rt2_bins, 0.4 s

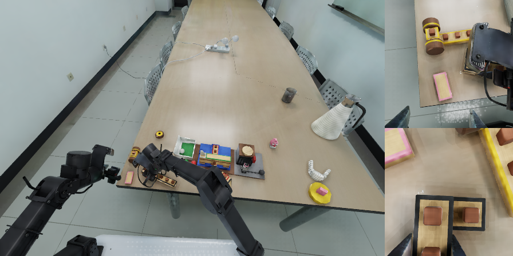R 341 139 31, 19 44 -88, 92 -39 1, 31. L 268 251 201, 66 -16 -73, -25 -97 -1, 51. Camera -64 -69 820, 67 0 -74, 2 -100 2

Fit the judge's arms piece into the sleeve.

0 135 133 148 150 108 137 255 128 128 128 128 128 128 105
